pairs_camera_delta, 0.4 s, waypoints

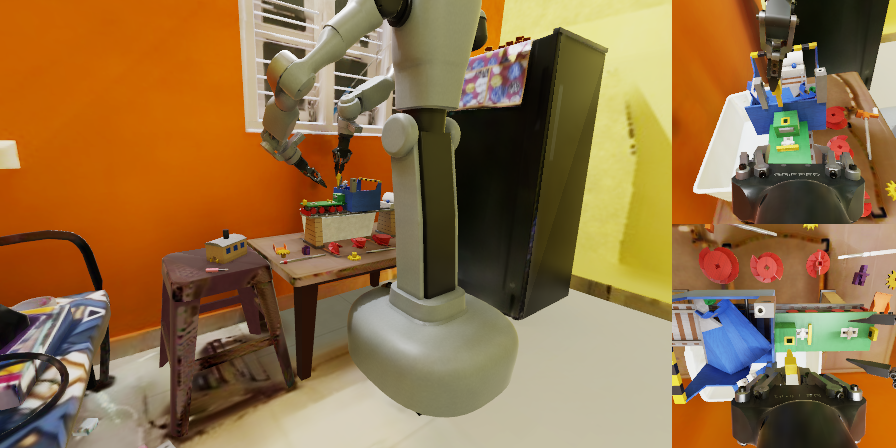R 10 -227 1434, -17 88 44, -85 10 -51, 16. L -62 -175 1375, 58 51 64, 52 37 -77, 59. Camera 450, 1 -97 -25

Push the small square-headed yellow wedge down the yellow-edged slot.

R: position x=-1 y=+16 z=+0 rotation rx=-0.2 ry=+0.2 rz=-0.1 grip=-16 | L: position x=+0 y=+0 z=+0 rotation rx=+0.0 ry=-0.1 rz=+0.0 grip=+1
